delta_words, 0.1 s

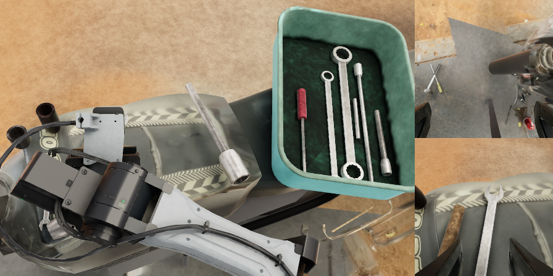R -84 584 271, -8 64 76, 99 0 11, 46. L -410 583 119, -13 89 44, 97 2 25, 98. Camera 752, 12 88 46, 99 -13 0

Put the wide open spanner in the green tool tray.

R down 17 away 3 tipnear 1 tipright 1 open 1 L right 0 tipaway 0
